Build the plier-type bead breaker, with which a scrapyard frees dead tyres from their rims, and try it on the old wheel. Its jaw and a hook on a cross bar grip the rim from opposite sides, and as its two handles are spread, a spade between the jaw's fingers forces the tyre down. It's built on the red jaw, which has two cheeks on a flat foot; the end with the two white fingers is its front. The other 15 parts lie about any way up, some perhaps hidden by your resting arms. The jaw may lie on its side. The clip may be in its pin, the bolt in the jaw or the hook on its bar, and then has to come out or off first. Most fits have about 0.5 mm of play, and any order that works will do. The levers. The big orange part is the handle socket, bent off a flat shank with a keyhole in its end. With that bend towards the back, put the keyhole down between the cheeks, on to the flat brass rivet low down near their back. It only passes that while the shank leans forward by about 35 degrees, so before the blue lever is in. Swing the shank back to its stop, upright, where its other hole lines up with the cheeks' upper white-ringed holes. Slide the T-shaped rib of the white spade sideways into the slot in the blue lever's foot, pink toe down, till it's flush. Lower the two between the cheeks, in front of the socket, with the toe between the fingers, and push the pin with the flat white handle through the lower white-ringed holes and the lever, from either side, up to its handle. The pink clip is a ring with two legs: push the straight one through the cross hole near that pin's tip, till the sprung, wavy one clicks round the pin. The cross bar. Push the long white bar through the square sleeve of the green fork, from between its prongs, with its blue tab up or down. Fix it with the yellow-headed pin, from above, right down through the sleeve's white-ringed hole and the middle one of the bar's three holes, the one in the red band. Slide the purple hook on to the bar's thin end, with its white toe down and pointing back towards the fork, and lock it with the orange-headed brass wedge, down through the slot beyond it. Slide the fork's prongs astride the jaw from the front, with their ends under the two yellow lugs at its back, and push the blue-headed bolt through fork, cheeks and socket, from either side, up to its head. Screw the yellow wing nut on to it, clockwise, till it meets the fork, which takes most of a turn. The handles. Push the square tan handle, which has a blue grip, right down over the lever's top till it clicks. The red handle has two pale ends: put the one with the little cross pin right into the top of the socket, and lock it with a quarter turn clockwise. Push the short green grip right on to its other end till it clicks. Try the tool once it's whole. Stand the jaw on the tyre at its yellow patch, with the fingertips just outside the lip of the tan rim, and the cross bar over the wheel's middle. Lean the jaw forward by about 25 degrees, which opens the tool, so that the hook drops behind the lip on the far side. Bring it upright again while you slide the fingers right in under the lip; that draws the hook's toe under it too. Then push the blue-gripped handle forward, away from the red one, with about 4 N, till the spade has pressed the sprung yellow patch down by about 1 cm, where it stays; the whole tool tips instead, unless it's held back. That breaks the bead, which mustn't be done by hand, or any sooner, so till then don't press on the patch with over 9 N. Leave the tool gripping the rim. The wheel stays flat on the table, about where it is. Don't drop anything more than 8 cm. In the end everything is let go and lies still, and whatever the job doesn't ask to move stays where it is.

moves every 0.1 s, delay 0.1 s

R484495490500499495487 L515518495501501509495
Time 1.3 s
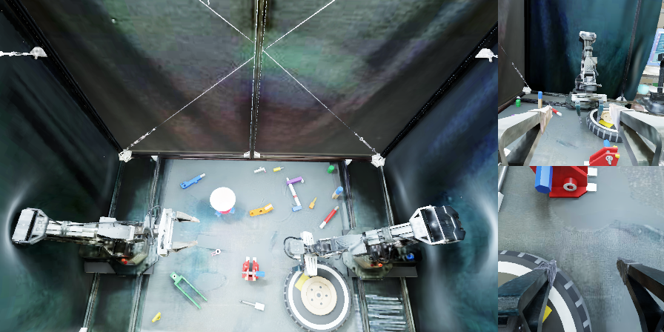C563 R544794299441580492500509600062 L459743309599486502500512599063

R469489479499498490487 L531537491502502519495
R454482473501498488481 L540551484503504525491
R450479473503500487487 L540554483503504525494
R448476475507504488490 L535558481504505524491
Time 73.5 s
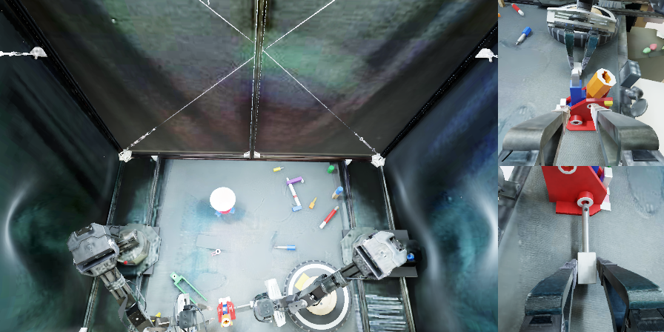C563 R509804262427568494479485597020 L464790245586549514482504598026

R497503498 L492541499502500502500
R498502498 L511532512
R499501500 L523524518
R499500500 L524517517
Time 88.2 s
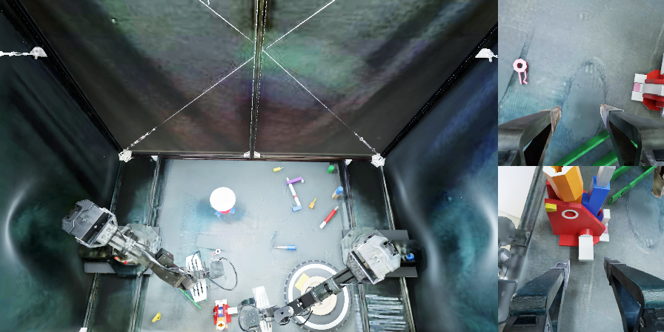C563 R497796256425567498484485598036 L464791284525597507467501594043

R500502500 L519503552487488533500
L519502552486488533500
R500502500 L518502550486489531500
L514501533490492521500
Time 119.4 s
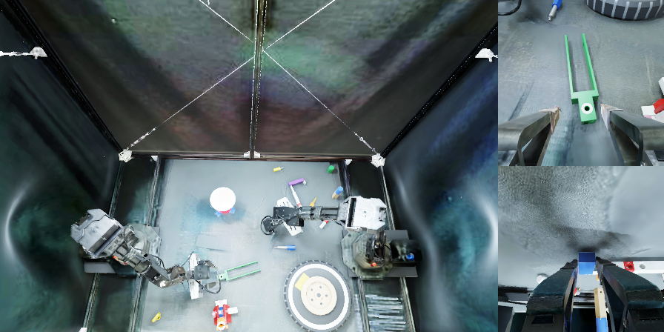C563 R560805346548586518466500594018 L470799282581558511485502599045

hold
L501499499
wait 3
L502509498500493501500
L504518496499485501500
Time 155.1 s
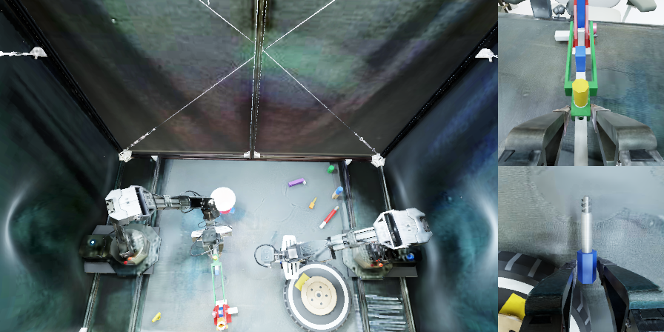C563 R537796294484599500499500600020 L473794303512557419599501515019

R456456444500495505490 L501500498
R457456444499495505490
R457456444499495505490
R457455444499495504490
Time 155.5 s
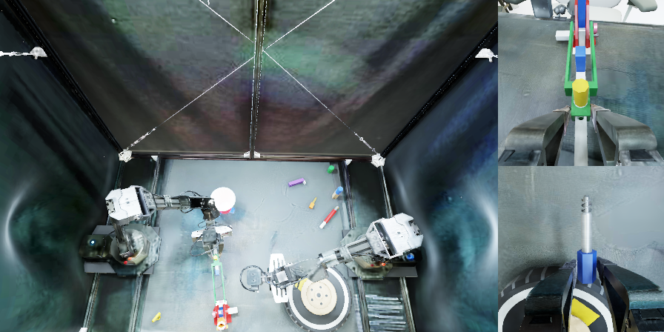C563 R524783276481598498493500600020 L473794303513557419599500516019

R457454442499495504490
R461456446500495505490
R464458449499496505490
R475467464499497504490
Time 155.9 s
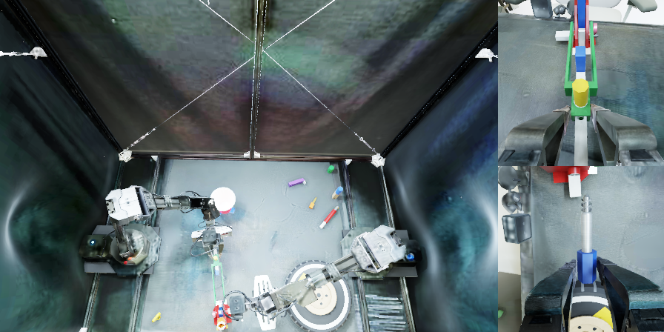C563 R510771256480598497486500599020 L473794303512557419599500515019

R483476478499499504490
R490482490499500504490
R493486496499500503490
R496487496499500503490
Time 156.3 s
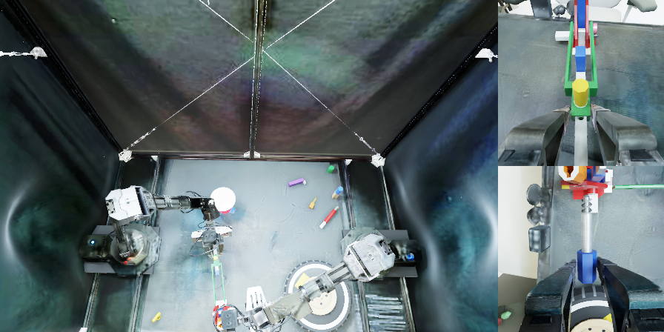C563 R507768253479598497486500599020 L473794303512557419599500515019

R496488496499500503490
R496488496499500503490
R497487495498500503490
R497490497499500503490
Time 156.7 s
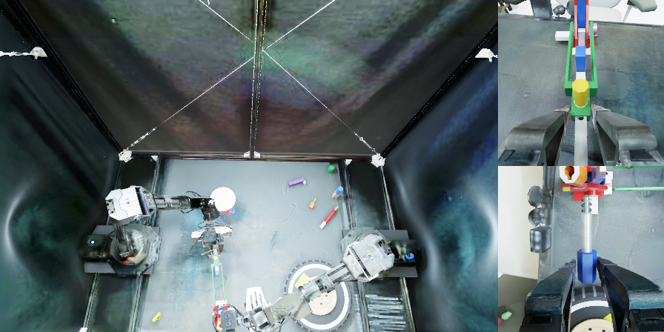C563 R506767252478598497486500599020 L473794303512557419599500515019

R499493498
R499494499
R499495500
R499495500
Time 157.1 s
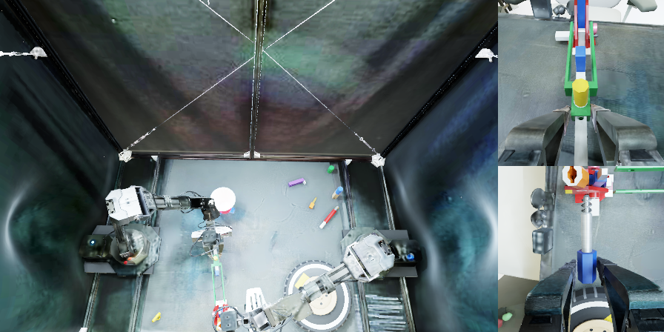C563 R506766252477597497485500599020 L473794303512557419599500515019

R500495500
R500496500
R500497500
hold
hold
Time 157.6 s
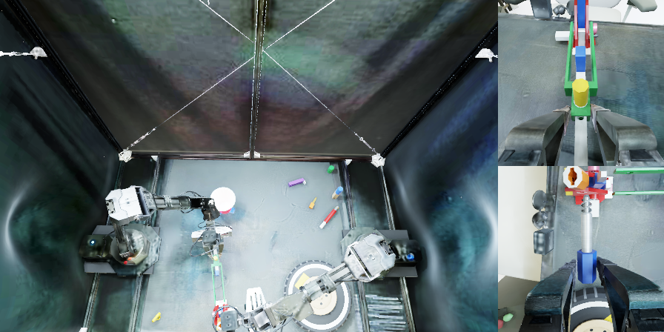C563 R506766252477597497486500599020 L473794303512557419599500515019

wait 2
L500500492
L501500483501499500490
L501499485
L501498493
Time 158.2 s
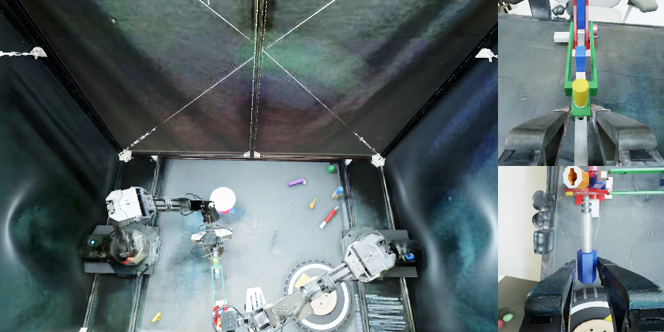C563 R506766252476597497486500599020 L473795298512557419599501515019

L502496500
L501496501
L501497502
L501497501
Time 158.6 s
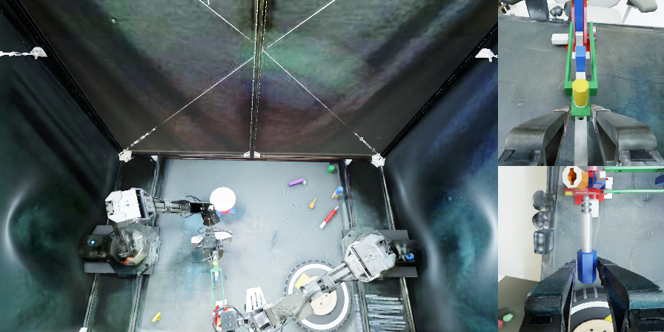C563 R506766252476597497486500599020 L473795298512557419599501515019

L501498501
L501498501
hold
hold
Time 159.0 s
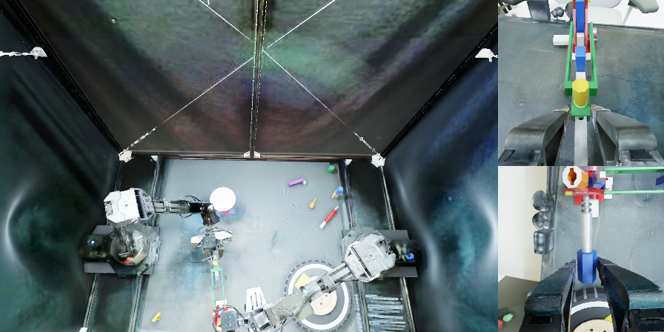C563 R506765252476597496486500599020 L473794298513557419599500516019

hold
L501500500
L500500499
L500500498
L501500498
L501500497
L501500496
L500500496
L499500494
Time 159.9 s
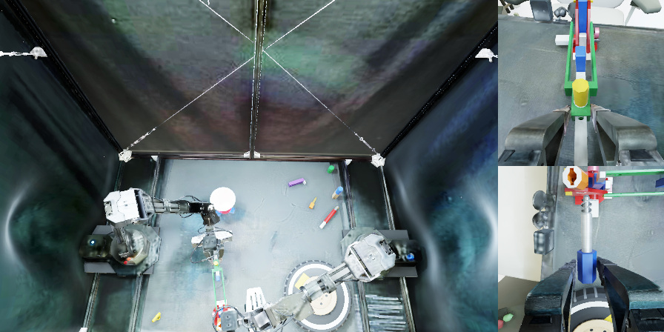C563 R506765252476597496486500599020 L474795298514557419599500517019

L500500494
L500500494
L500501494
L499501494
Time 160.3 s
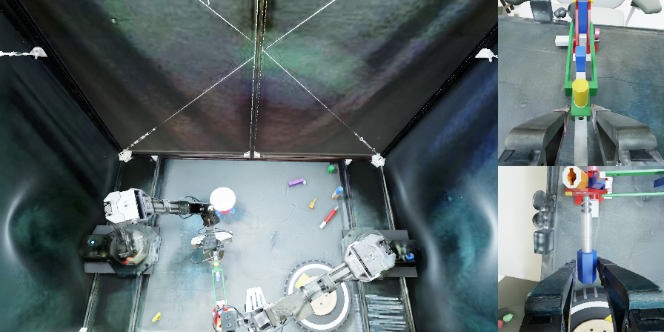C563 R506765252476597496486500599020 L474794297514557419599500517019

L499501493
L499500493
L500500493
L499500492
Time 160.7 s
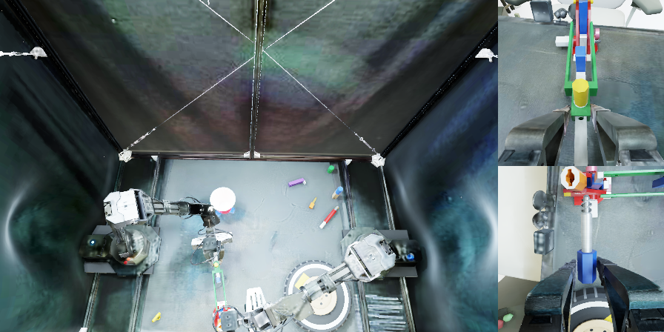C563 R506765252476597496486500599020 L474794296514557419598500517019

L499500494
L499501495
L499501495
L499501496
L499501496
L499501496
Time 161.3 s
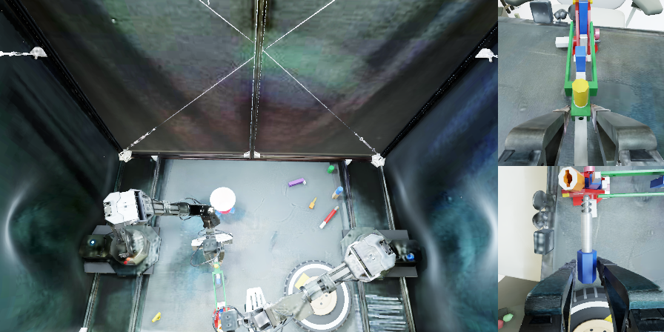C563 R506765252476597496486500599020 L474794295514557419599500517019

L499501497
hold
hold
hold
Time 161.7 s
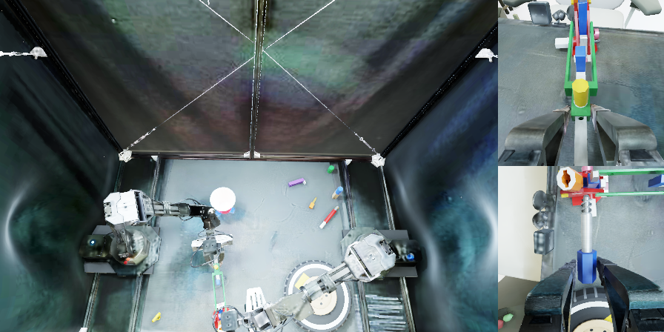C563 R506765252476597496486500599020 L474794295513557419599500516019

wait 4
L499500501
L498499502500499500490
L494499502499497500490
L494498502499495499490
L493498502500494498490
L493498502500493498490
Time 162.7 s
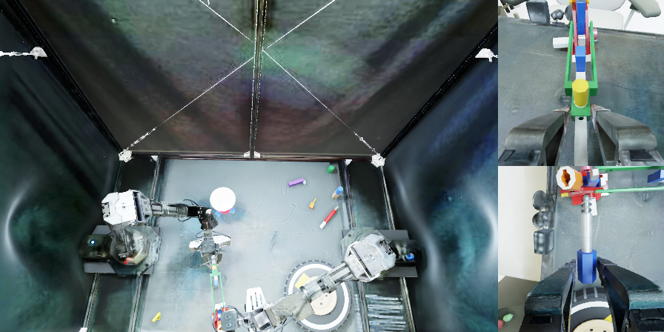C563 R506765252476597496486500599020 L471795294516557419598501521019

L495498502500496498490
L499498503500498498490
L501498503
L501497504
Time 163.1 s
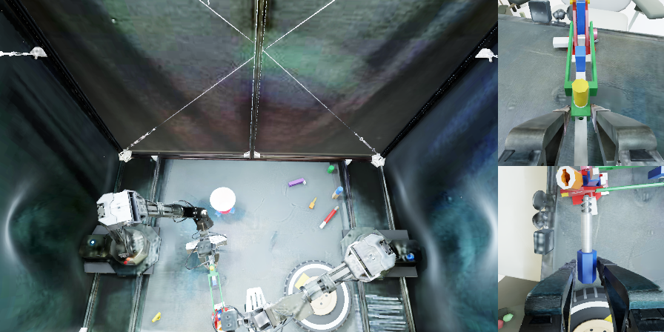C563 R506765252476597496486500599020 L469795294518557420597501523019

L501497503
L501498503
L502498503
L501499502
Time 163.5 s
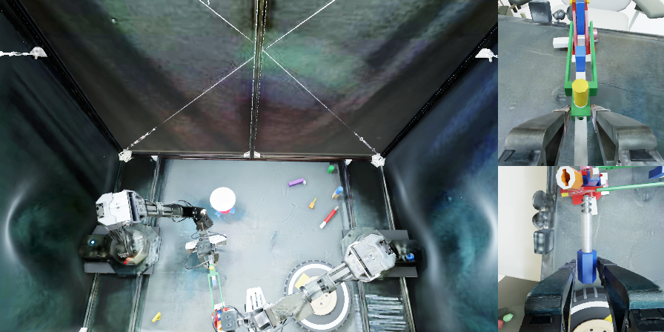C563 R506765252476597496486500599020 L469795294519557420597500523019

L501499502
hold
hold
hold
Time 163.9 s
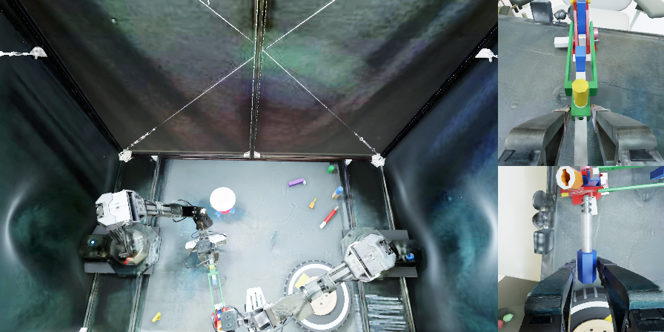C563 R506765252476597496486500599020 L469795294519557420597500523019

hold
L500499499
L499499499
hold
L499500497
L500500497
L500501496
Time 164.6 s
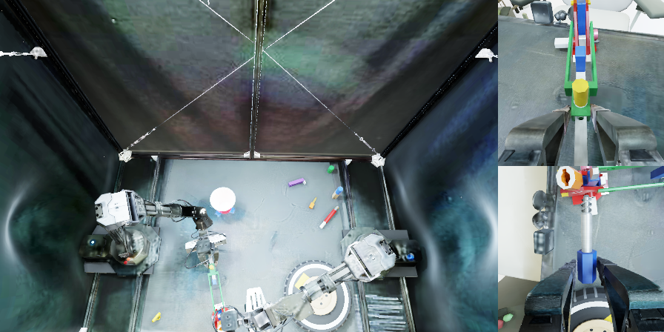C563 R506765252476597496486500599020 L469794294520556420597499524019

L500501496
L500501495
L500501494
L500501494
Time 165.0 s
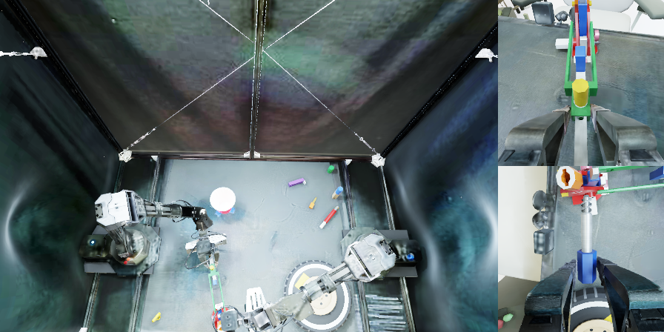C563 R506765252476597496486500599020 L470794294520556420597499524019

L500501493
L500501494
L500501493
L500501493
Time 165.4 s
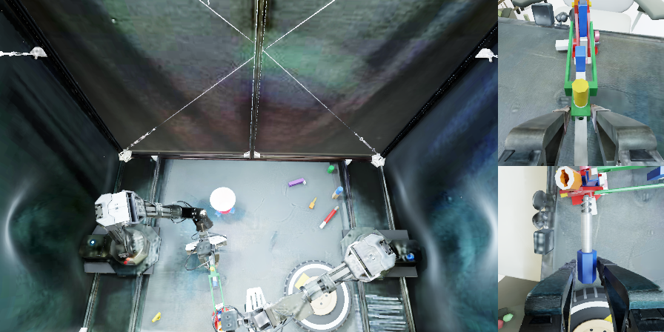C563 R506765252476597496486500599020 L470794293520556420597499524019

L499501493
L499501495
L499501496
L499501497
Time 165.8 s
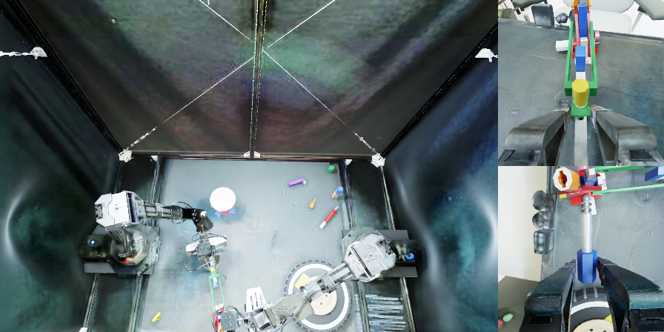C563 R506765252476597496486500599020 L470794292520556420597499524019

L499501497
L499501497
L499501498
hold
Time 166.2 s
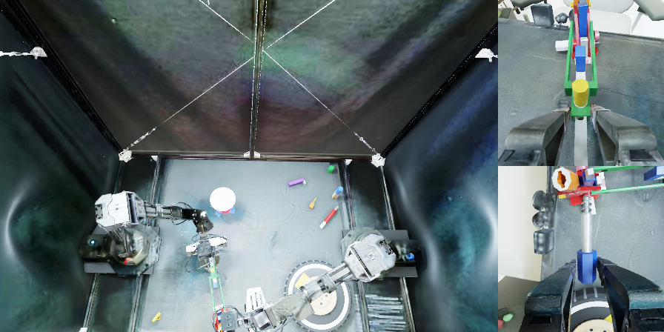C563 R506765252476597496486500599020 L470794291520556420597499524019

hold
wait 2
L500498500
L500495500499500501490
L499493500
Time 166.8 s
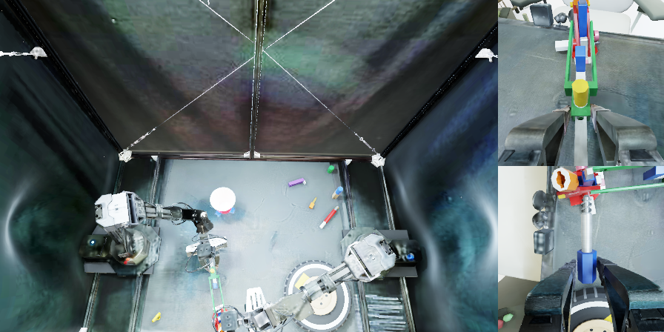C563 R506765252476597496486500599020 L470794291519557420597500524019

L499492501499499500490
L497493500500497500490
L495495499500495500490
L494497498500494499490
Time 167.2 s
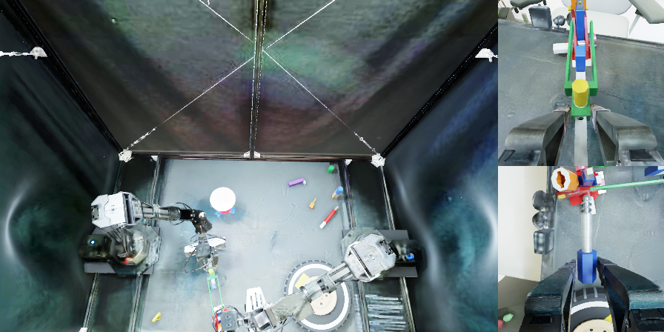C563 R506765252476597496486500599020 L468792290521557420596501526019

L494498498500493499490
L494498498500493500490
L494498498500493500490
L497498499500496499490
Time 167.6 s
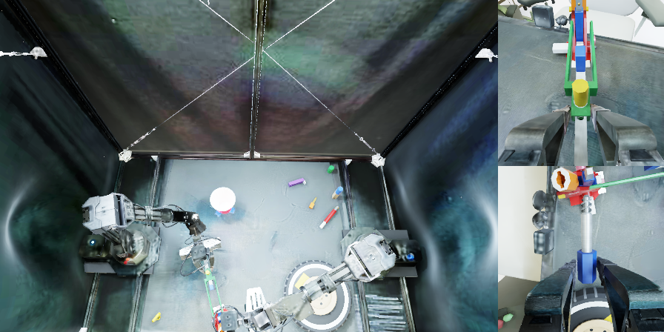C563 R506765252476597496486500599020 L465792289526557422595501532019

hold
hold
L501499501
L502500502
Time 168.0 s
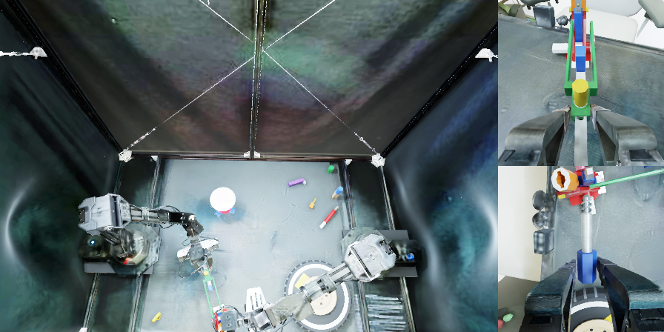C563 R506765252476597496486500599020 L464792289527557422594501534019

L501500502
L501500502
hold
L501500500
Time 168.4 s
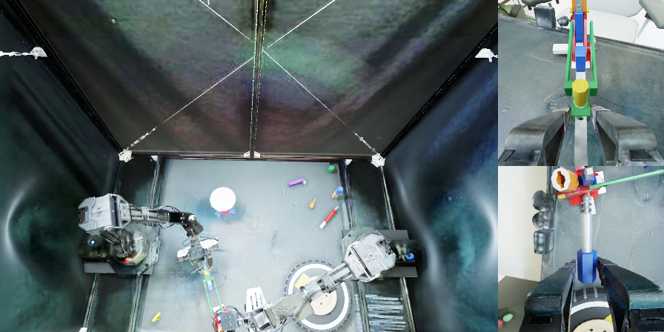C563 R506765252476597496486500599020 L464792289528557422594500534019

L501499499
L501500498
L501500497
L501499497
L501499495
L500499496
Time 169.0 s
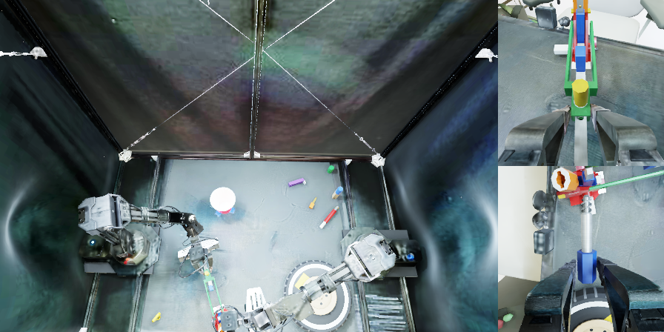C563 R506765252476597496486500599020 L465791288528557423594500534019

L501499497
L500499498
hold
hold
hold
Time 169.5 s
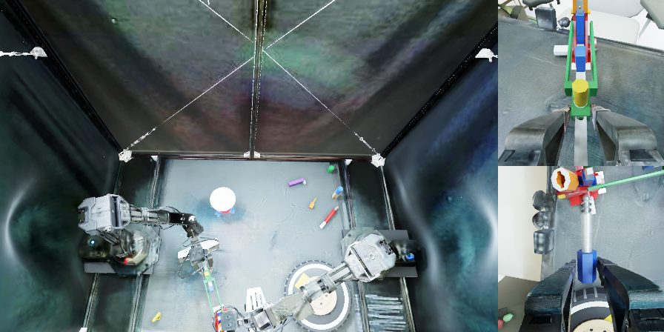C563 R506765252476597496486500599020 L465791288528557423594500534019

hold
hold
hold
hold
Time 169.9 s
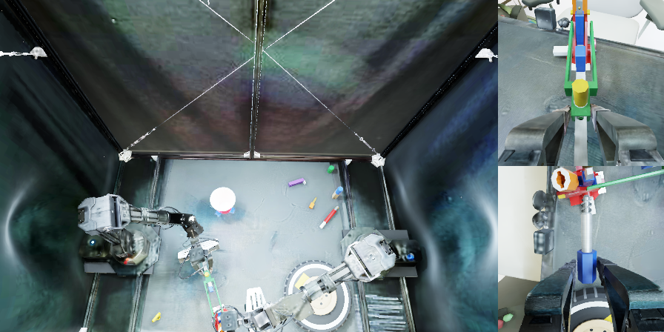C563 R506765252476597496486500599020 L465791288528557423594500534019

hold
L501500501
L502500500
L502500501
L502500501
L502500501
L502501501
L502502501
L501504501
L501505501
L500505500
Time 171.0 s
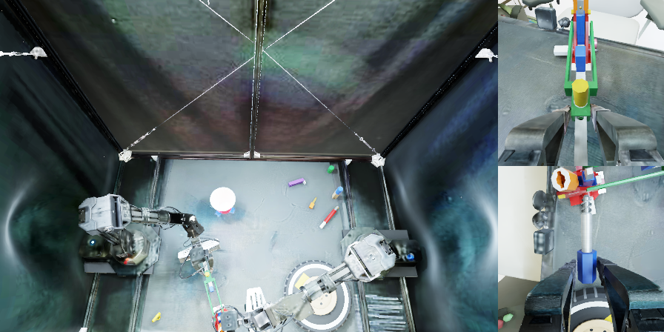C563 R506765252476597496486500599020 L465792288528557423594500534019

L500506501
L500506501
L499506500
L498507500
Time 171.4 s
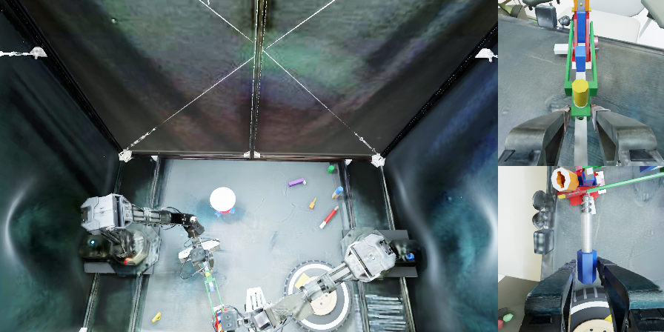C563 R506765252476597496486500599020 L466793288528557423594500534019

L498507500
L498506500
L498504500
L498503500
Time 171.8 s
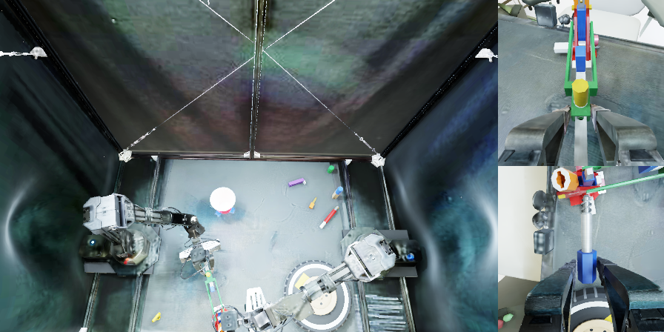C563 R506765252476597496486500599020 L466794288528557423594500534019

L498503500
L497503500
L498503500
L499502500
hold
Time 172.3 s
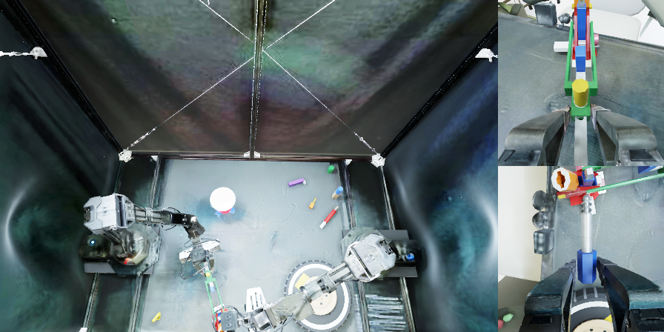C563 R506765252476597496486500599020 L466794288528557423594500534019

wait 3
L499500497
L499500495
L501500494500499500490
L502499492
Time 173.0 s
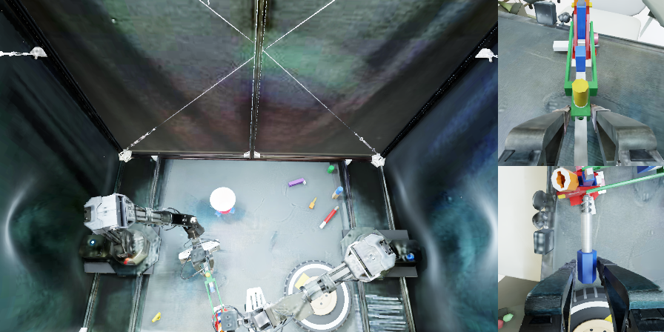C563 R506765252476597496486500599020 L465795287528557423594501535019

L502499491
L502499491
L503498492
L502498491
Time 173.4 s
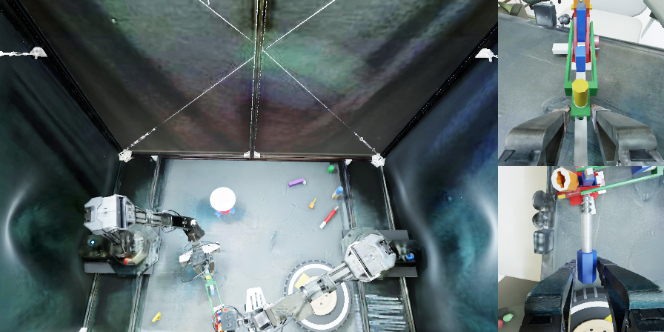C563 R506765252476597496486500599020 L466795284529557423594500535019

L503499491
L503499491
L503499491
L503499490
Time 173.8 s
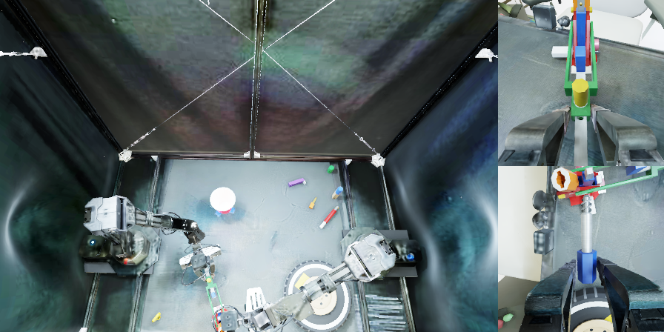C563 R506765252476597496486500599020 L467795282529557423594500535019

L503498493
L502498495
L503498497
L502498497
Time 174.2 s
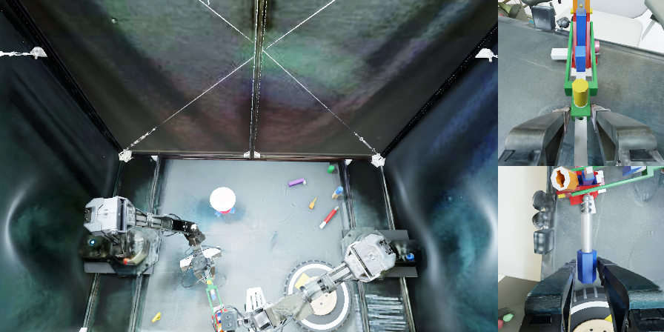C563 R506765252476597496486500599020 L467795281529557423593501536019

L502498497
L503497498
L502498498
L501499499
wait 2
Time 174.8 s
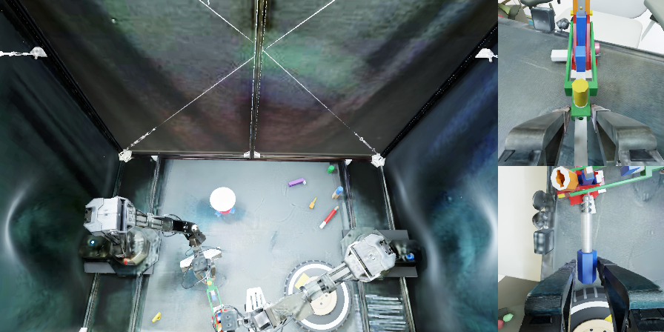C563 R506765252476597496486500599020 L467795281528557423594500535019

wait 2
L501499498
L502499496
L502500495
L502500495
L502500495
